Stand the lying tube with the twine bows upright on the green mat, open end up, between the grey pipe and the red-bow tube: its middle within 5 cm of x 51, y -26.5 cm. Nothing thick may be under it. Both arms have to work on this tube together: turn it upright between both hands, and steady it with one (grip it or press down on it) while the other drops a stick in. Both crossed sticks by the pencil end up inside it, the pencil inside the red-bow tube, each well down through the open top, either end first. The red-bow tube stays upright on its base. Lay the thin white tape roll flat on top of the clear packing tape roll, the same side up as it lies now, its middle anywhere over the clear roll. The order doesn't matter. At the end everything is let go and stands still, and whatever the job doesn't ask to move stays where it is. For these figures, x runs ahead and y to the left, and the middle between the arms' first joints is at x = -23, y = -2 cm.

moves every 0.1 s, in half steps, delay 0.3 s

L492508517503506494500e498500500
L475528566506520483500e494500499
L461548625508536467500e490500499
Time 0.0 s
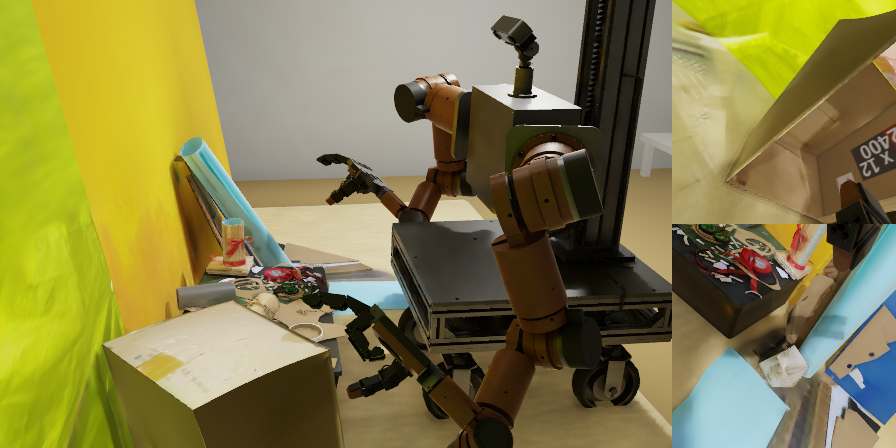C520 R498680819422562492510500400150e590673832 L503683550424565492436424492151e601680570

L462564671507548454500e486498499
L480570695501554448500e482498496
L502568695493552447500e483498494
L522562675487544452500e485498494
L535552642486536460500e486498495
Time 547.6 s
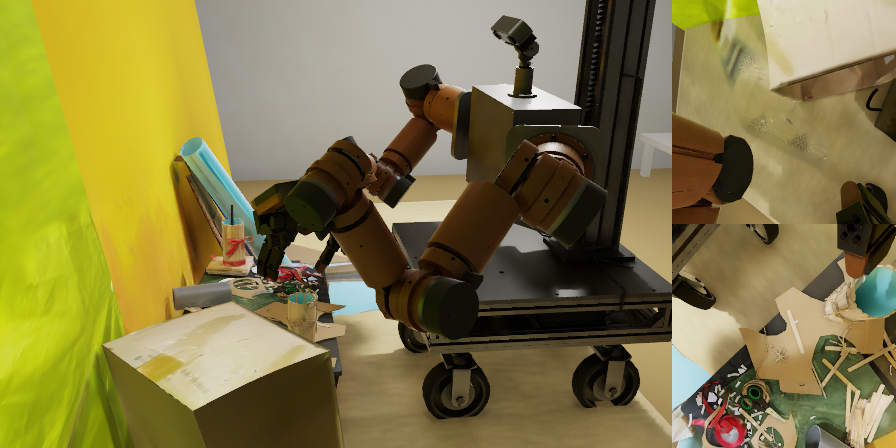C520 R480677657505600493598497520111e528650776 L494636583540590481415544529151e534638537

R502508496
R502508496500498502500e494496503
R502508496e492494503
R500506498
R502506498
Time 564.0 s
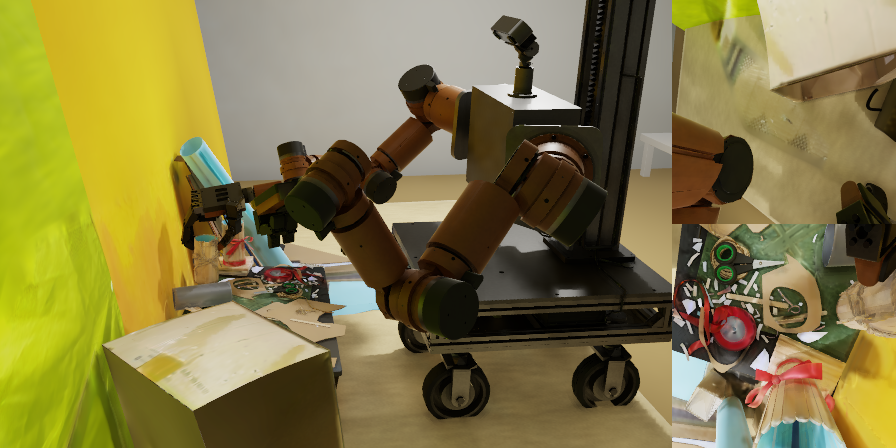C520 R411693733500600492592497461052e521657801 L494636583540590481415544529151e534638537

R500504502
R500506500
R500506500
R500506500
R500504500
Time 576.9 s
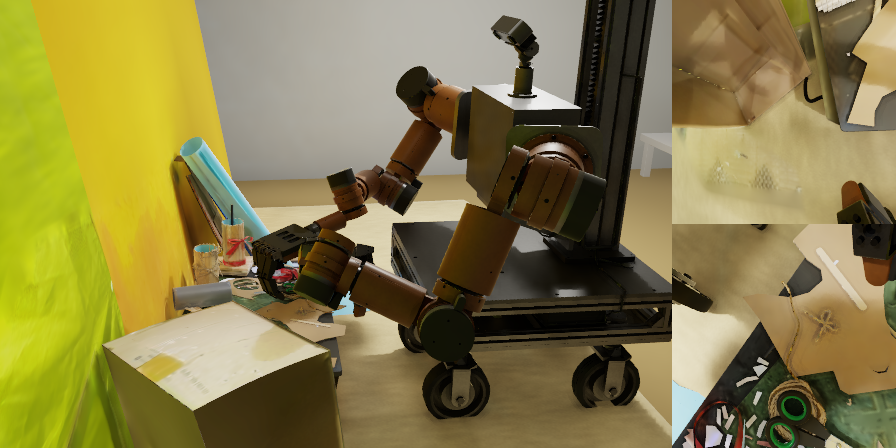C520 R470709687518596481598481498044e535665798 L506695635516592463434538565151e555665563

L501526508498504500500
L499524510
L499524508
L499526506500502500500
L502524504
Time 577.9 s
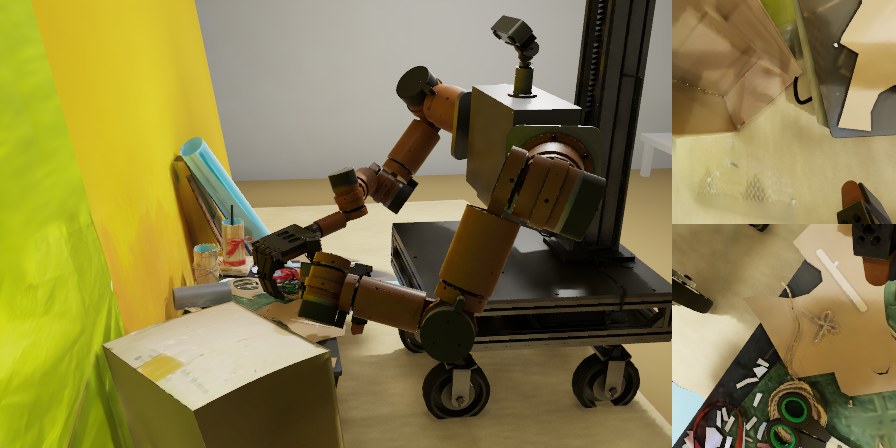C520 R470709687519596481598481498044e532663799 L505708639514591462436538567151e558667566

L500510502
L500508502
L500510500
Re485490505 L500510500
Re485490505 L500508500
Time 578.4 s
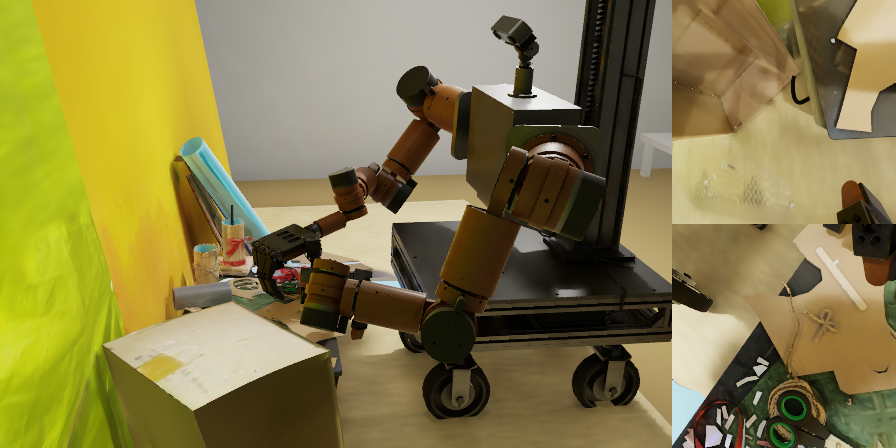C520 R470709687518596481598481498044e531662799 L505711639514591462437538568151e559667567

L502508500
L502508500
L500506500
L500506500
L500506500
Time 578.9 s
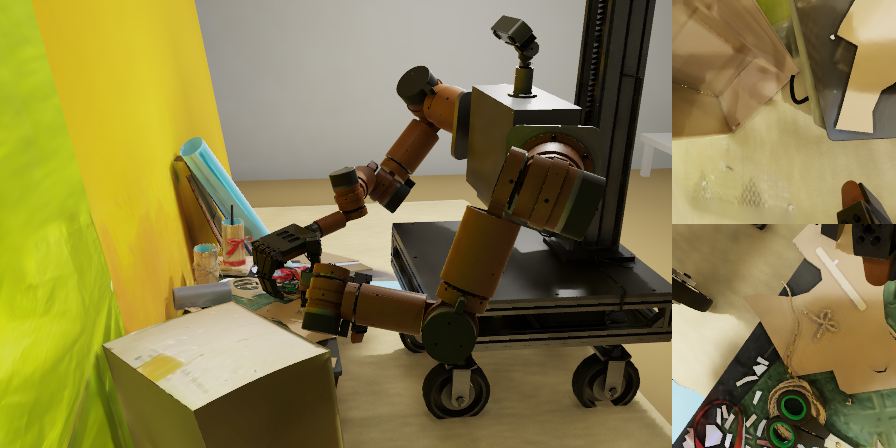C520 R470709687518596481598481498044e530661799 L505714639514591462437538568151e559668567

L500504500
L500504502
Re490492503 L500504502
Re488492503 L500504500
L500504500
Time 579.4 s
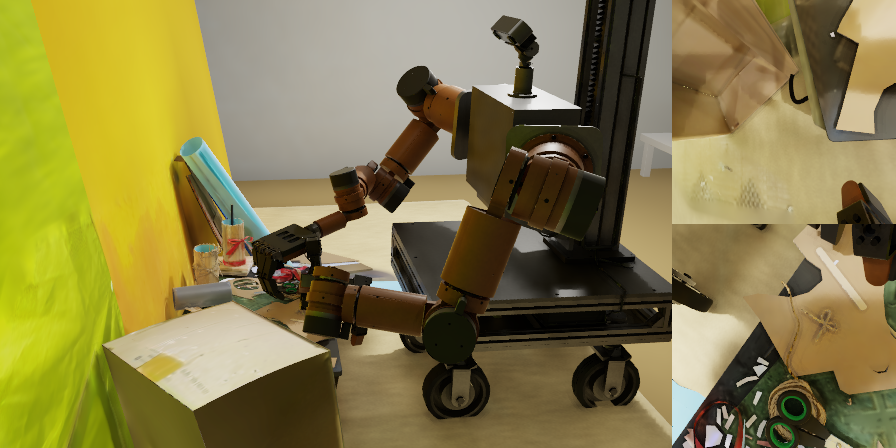C520 R470709687518596481598481498044e529661799 L505715639514591462437538568151e560668567

L502506500
L500506500
L500504500
L500504500
hold
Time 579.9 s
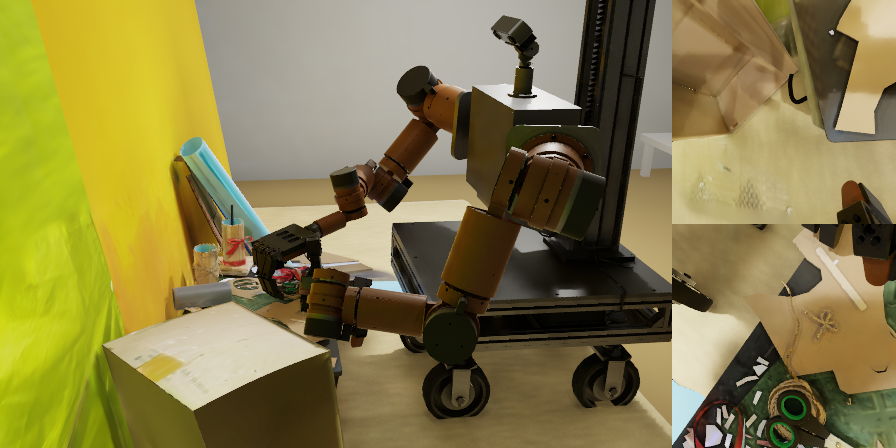C520 R470709687518596481598481498044e528660799 L505717639514591461437538568151e560668567

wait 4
L502502502
L504504502
L504504500
L504504500
L504504502
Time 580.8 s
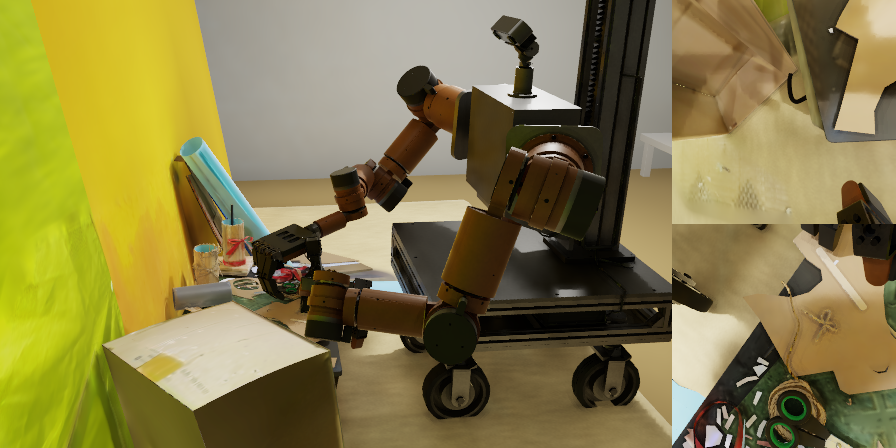C520 R470709687518596481598481498044e528660799 L505717640514591462437538568151e560668567

hold
L500502500
L500504500
L500506500
L500506500
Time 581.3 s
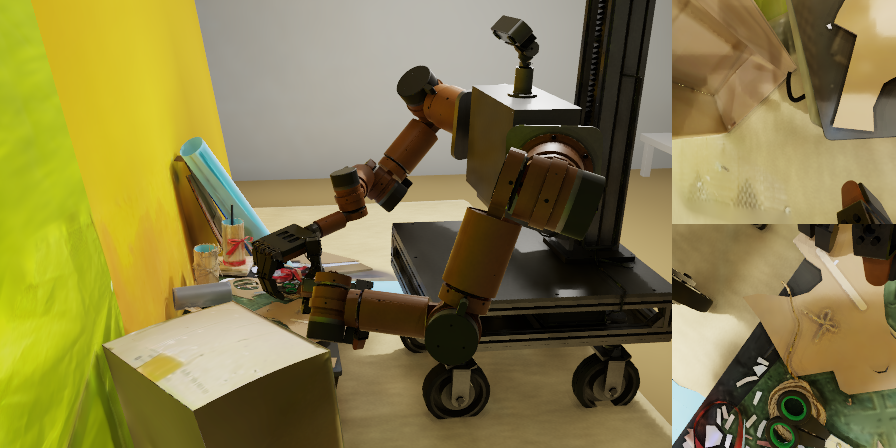C520 R470709687518596481598481498044e528660799 L506718640514591462437538568151e561668567

hold
L500502500
L500504500
L500504500
L500504500
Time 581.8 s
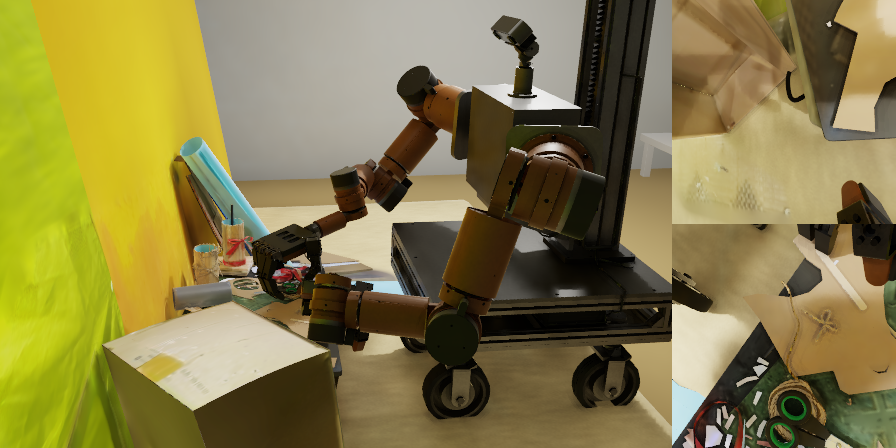C520 R470709687518596481598481498044e528660799 L506719640514591462437538568151e561669568

hold
hold
hold
hold
hold
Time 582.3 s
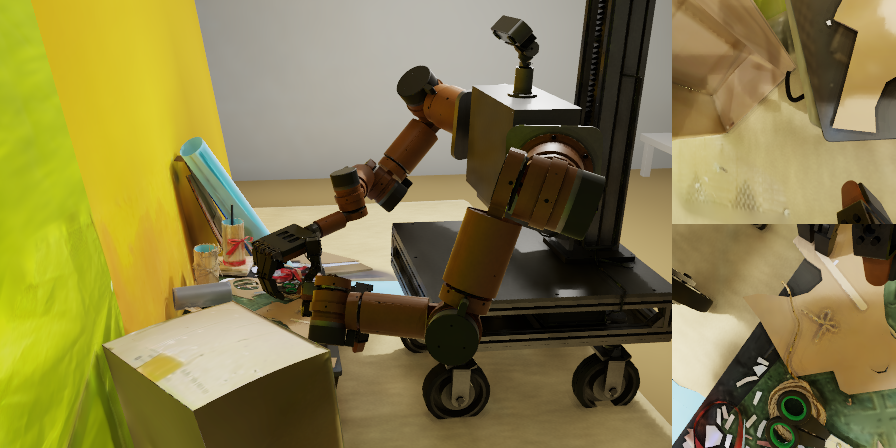C520 R470709687518596481598481498044e528660799 L506720640514591462437538568151e562669568

hold
hold
L502502500502502504500
L504504500501502508500
L504502498
L504502498501500506500
L504502500501500510500
L504502500499500508500
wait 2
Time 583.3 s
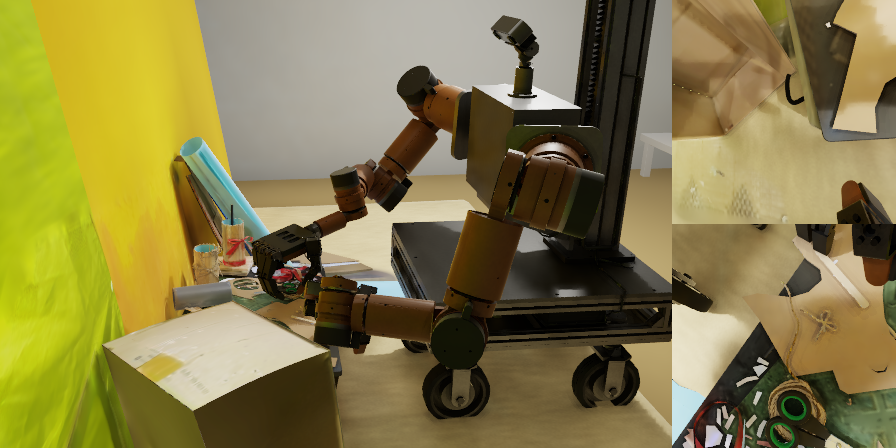C520 R470709687518596481598481498044e528660799 L507721640508592462435534568151e564670566

hold
hold
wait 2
L498498500
L498494500500500498500
L498492498500500496500
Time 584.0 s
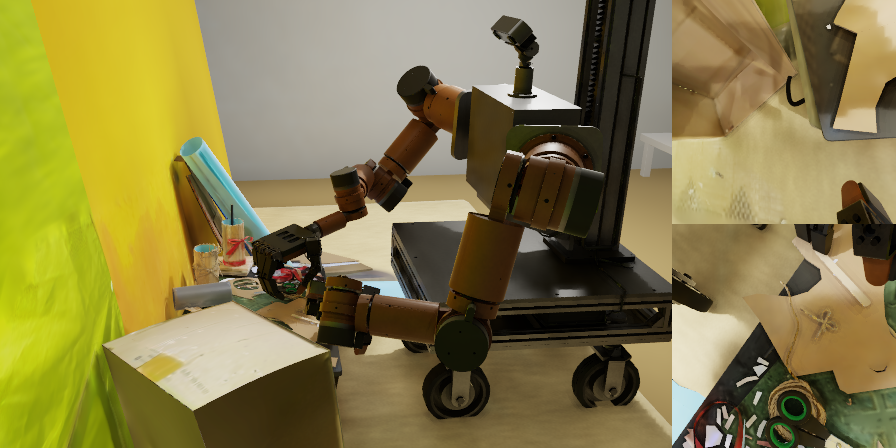C520 R470709687518596481598481498044e528660799 L507721640506592462434533568151e566671566

L496492496500500496500
L496496496
L496500498500500496500
L498502498
L498504500
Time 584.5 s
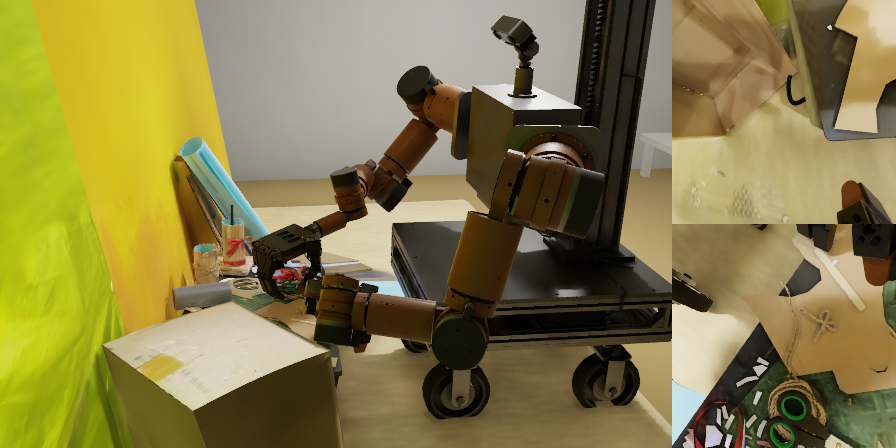C520 R470709687518596481598481498044e528660799 L507719640508592462435534568151e565670566

hold
hold
L500502500
L500504500
hold
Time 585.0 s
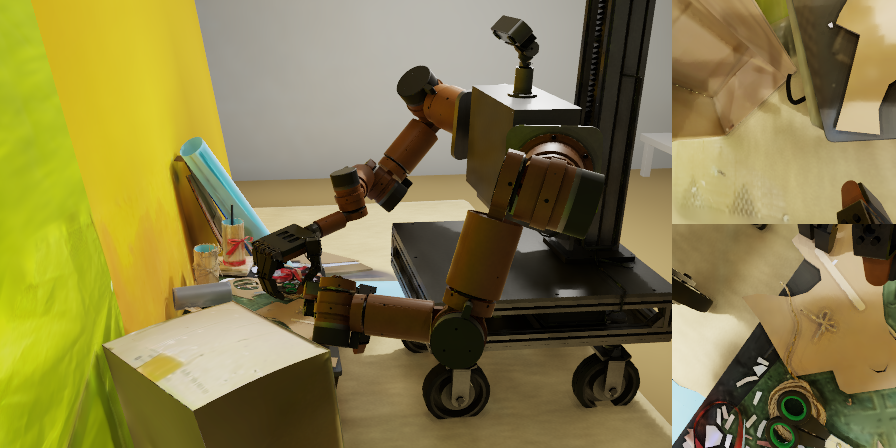C520 R470709687518596481598481498044e528660799 L506720639510592462436535568151e564670566

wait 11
L502500500500500504500
L502500498499500508500
L504502498499500508500
L504502498499500510500
hold
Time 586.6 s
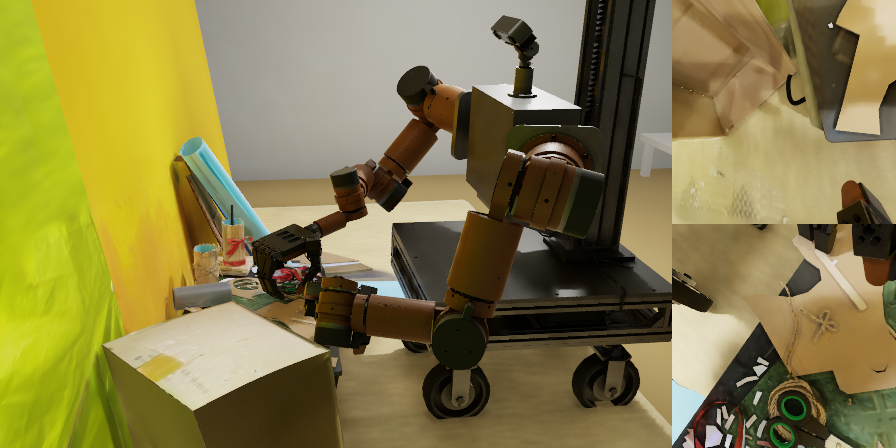C520 R470709687518596481598481498044e528660799 L506721639508592462435534568151e565670566

hold
hold
hold
hold
hold
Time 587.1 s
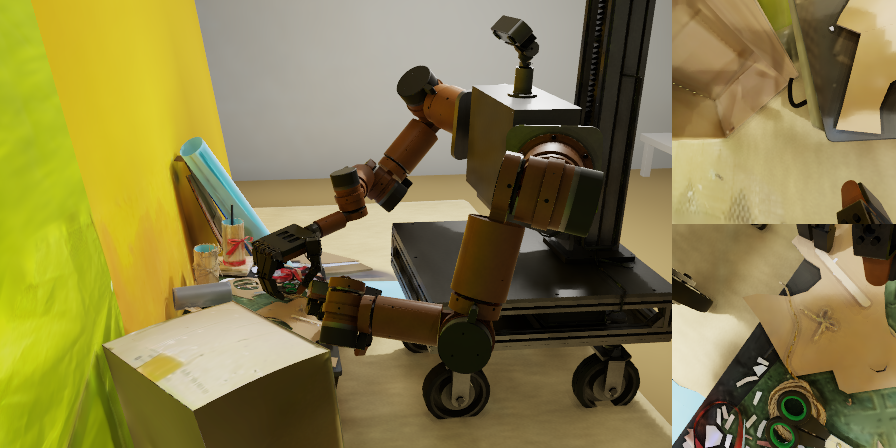C520 R470709687518596481598481498044e528660799 L507721639504592462434531568151e568672565

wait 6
L500500500
L502502500
hold
L502502500
hold
hold
hold
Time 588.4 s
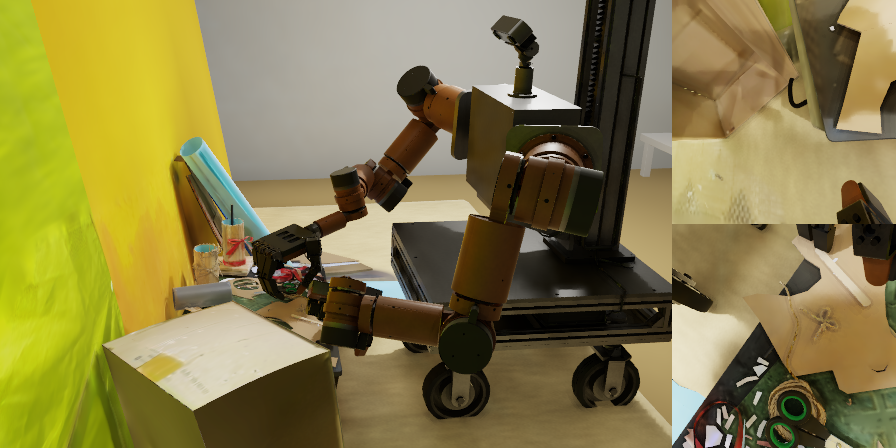C520 R470709687518596481598481498044e528660799 L507721639503592462433531568151e568672565

hold
hold
hold
L502496502
L502494502
L500496502
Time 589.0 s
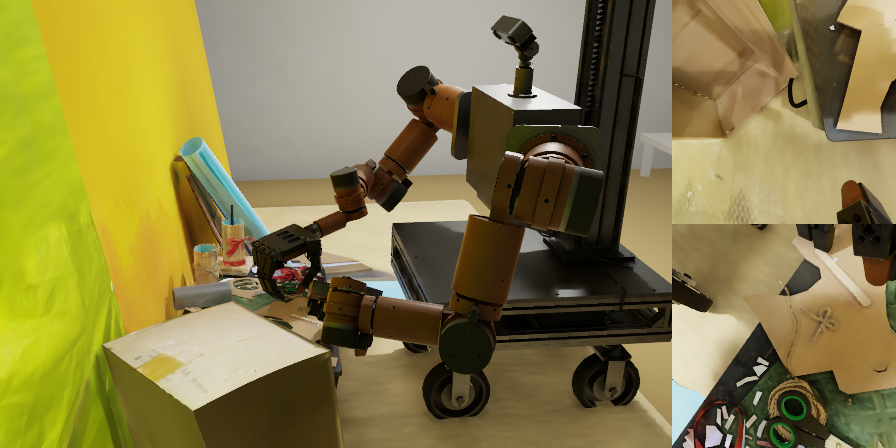C520 R470709687518596481598481498044e528660799 L507721639503592462433531568151e568672565

L500496504
L502498504502500502500
L502502504
L502504502
L500504500
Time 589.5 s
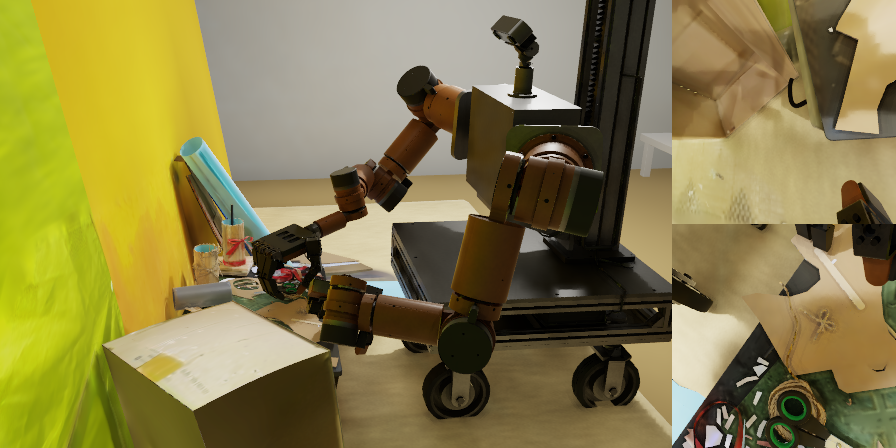C520 R470709687518596481598481498044e528660799 L507720640503592462433530568151e568672565

hold
hold
hold
hold
hold
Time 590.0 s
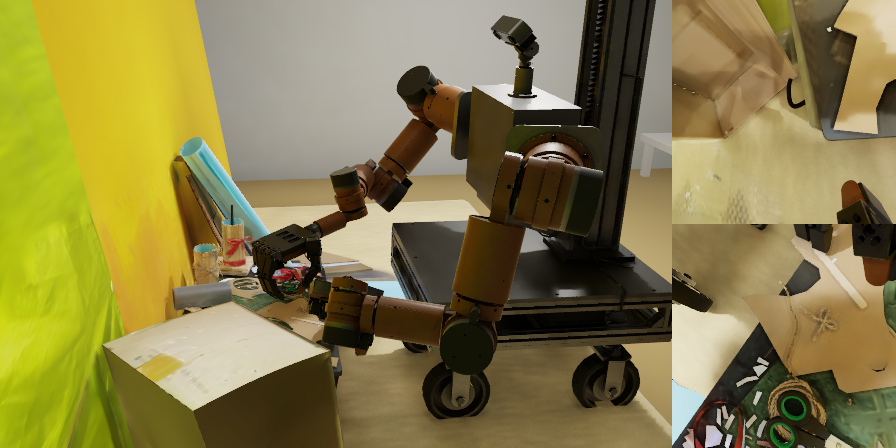C520 R470709687518596481598481498044e528660799 L508721640502593462433530568151e569672565

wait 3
L502502500500500504500
L504502500499500508500
L506504501499500510500
L504504498499500510500
L504502498
hold
hold
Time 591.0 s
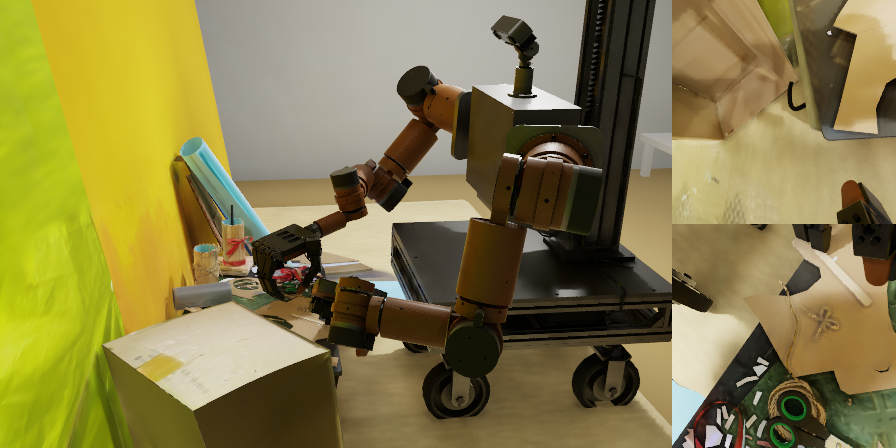C520 R470709687518596481598481498044e528660799 L508721640498592462432526568151e572673564

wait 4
R502502500500492504500
R502502500501484508500
R502504502505476511500
R504504500505470513500
R502506500505470513495
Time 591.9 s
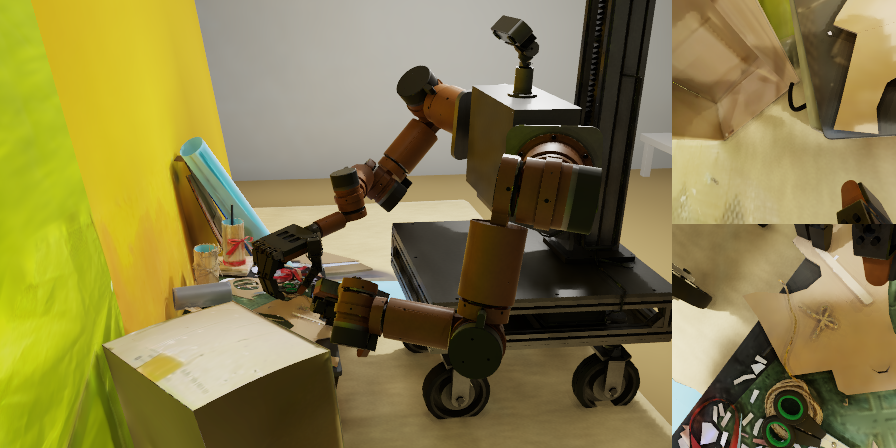C520 R471709687517597482599483503044e527660801 L509722640496592462431525568151e573674564

R502506502505470513495
R502504502505470515500
R502506502507470515500
R502506502507470513500
R500504502505470513500
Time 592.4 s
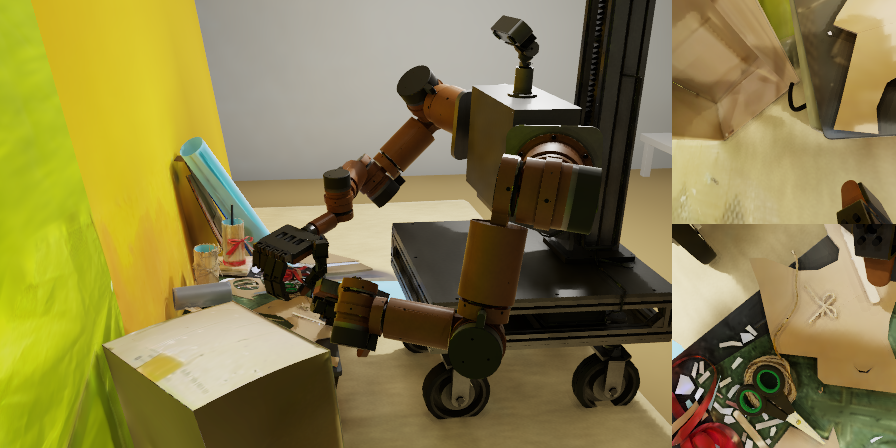C520 R472710686510599489595494530039e524657807 L509722640496592462431525568151e573674564

R502506500505470513500
R504506498505470513500
R504504498503470512500
R504502498503470510500
R505504494503478508495
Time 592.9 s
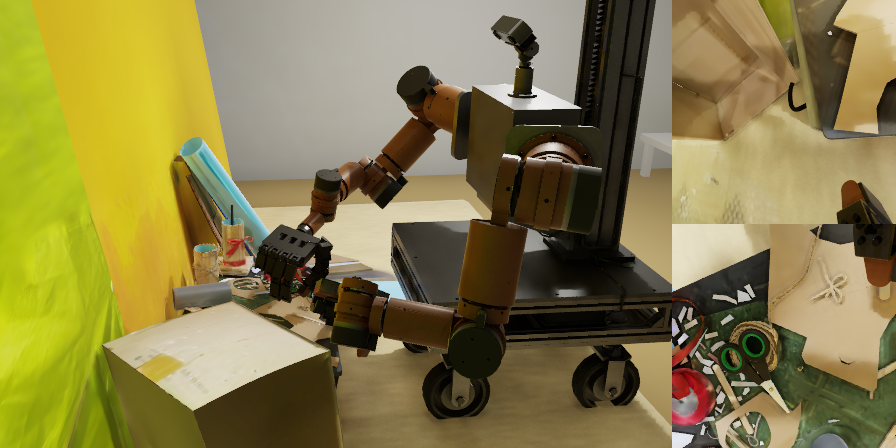C520 R473711686498600497582504557039e525659806 L509722640496592462431525568151e573674564

R501508492501484506495
R503510494502486504500
R503506494502488504500
R500504496502494502500
R500504496
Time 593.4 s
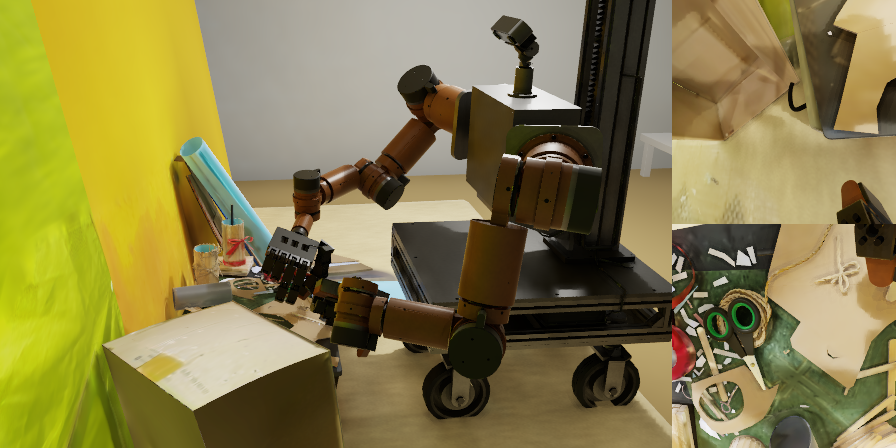C520 R474713686489599498566508574034e525659799 L509722640496592462431525568151e573674564

R500506498
R500506498
R500506496
R502506496
R502504498
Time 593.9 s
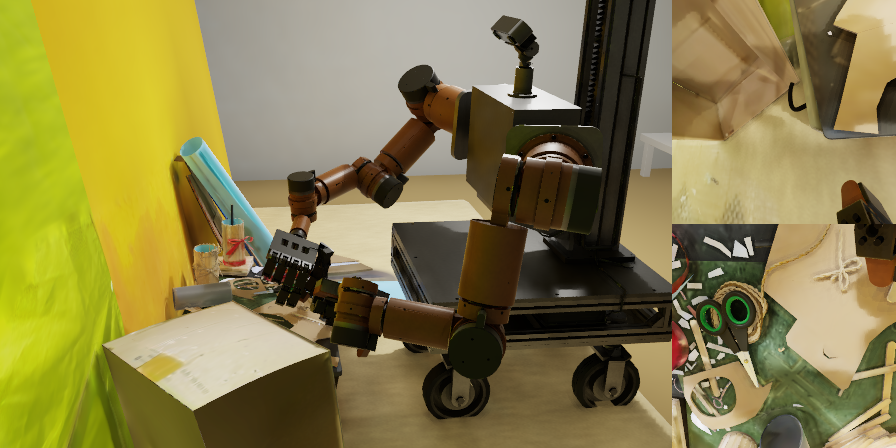C520 R474715685488599499563509577034e524657796 L509722640496592462431525568151e573674564

R500504498
R500504498
R500504496
R500504498
R500504498
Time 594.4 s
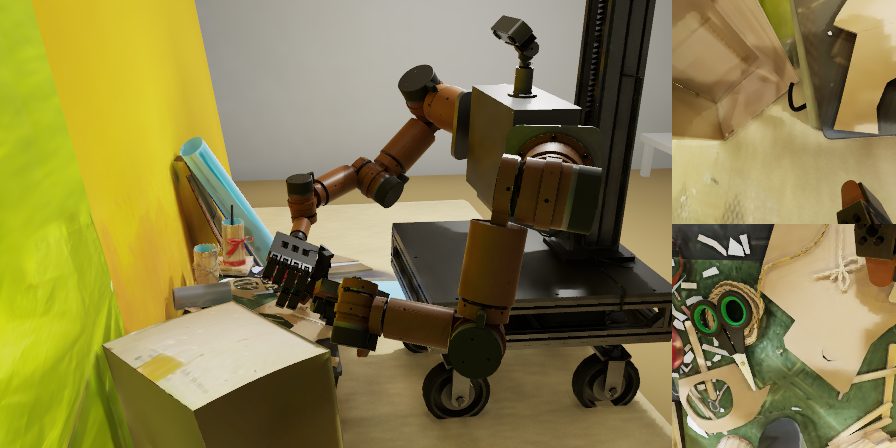C520 R474716684488599499563509577034e524657794 L509722640496592462431525568151e573674564

R500504498
R502504496500498500500
R500504498
R500502498
R500504498
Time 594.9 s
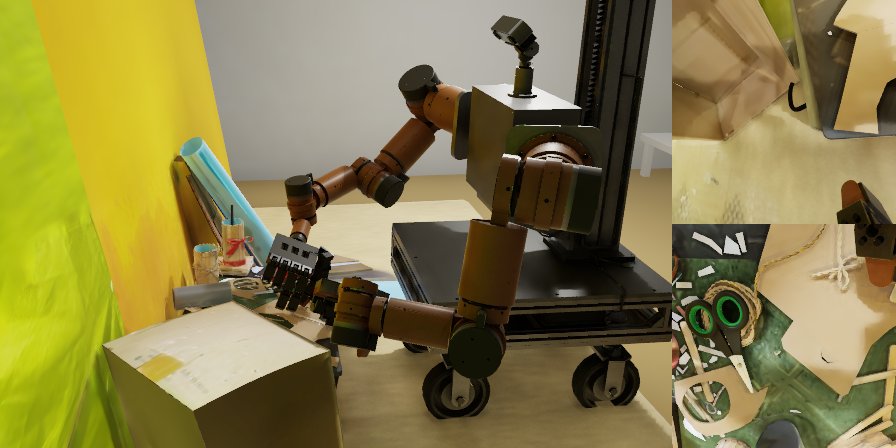C520 R474717684488599499563509577034e524657793 L509722640496592462431525568151e573674564

hold
hold
hold
hold
R500502500
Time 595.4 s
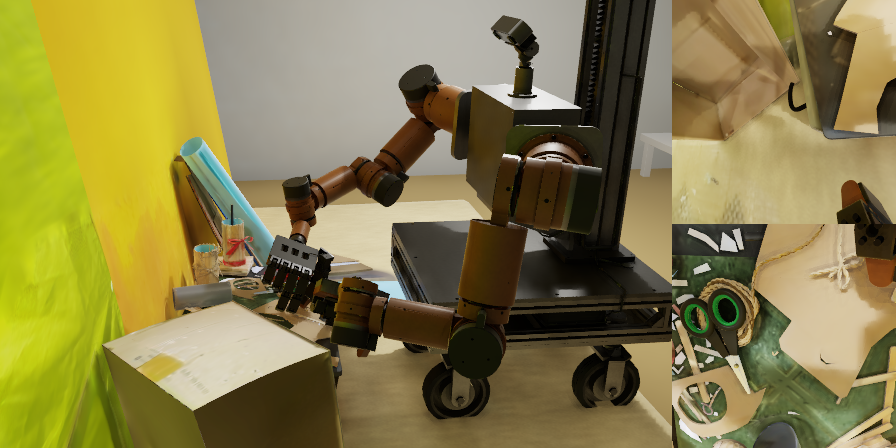C520 R474718683488599499563509577034e524656791 L509722640496592462431525568151e573674564

R500504498
R500504498
R502504500
R502504500
R500506500
R500506498
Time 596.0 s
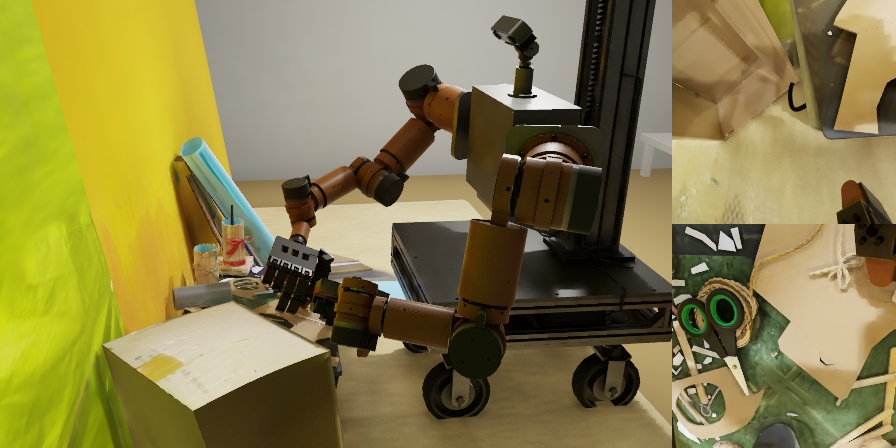C520 R474719683488599499563509577034e524656791 L509722640496592462431525568151e573674564

R500504498
R500504500
R500504500
R500506498
R500506498
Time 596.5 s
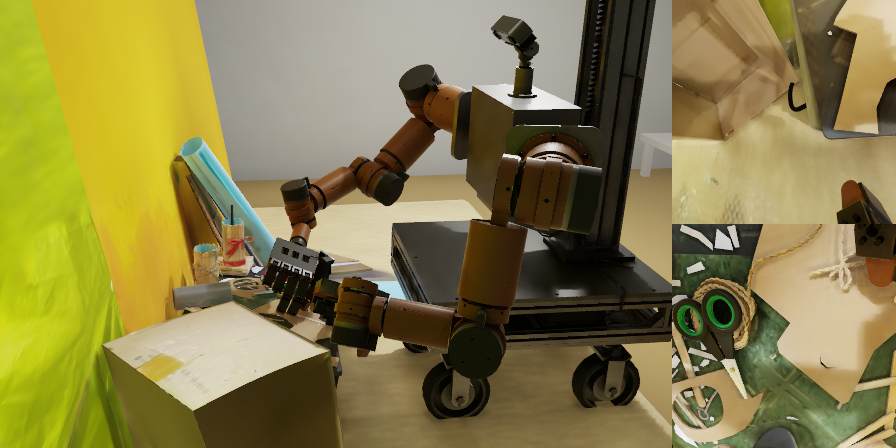C520 R474720683488599499563509577034e524655790 L509722640496592462431525568151e573674564

hold
hold
hold
hold
R500500498
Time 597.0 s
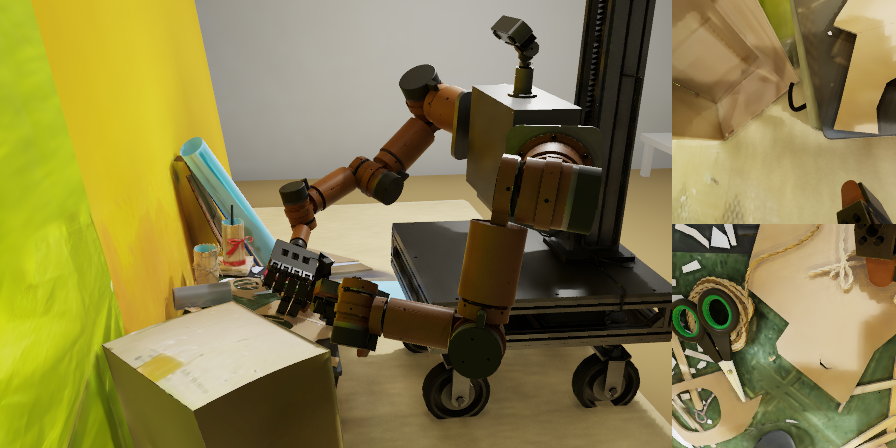C520 R474721683488599499563509577034e524655789 L509722640496592462431525568151e573674564

R498498498500502502500
R498498496
hold
R500502498
R498504498
R498502496
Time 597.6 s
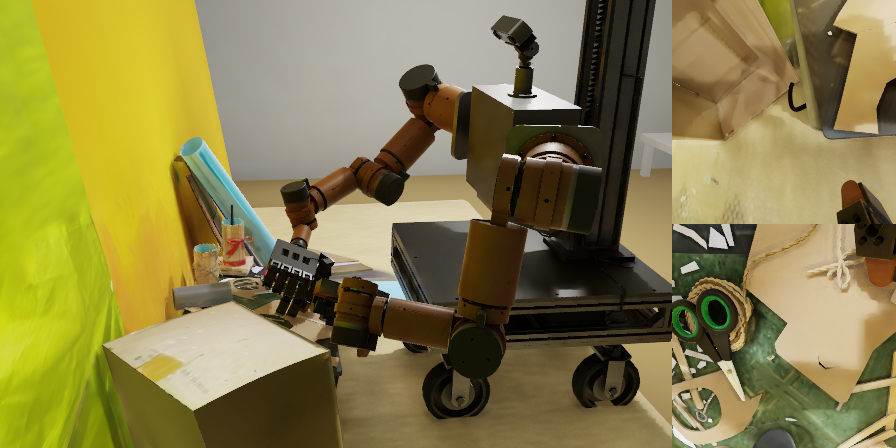C520 R474721682487599499563509577034e524655789 L509722640496592462431525568151e573674564

hold
hold
hold
hold
R500494502
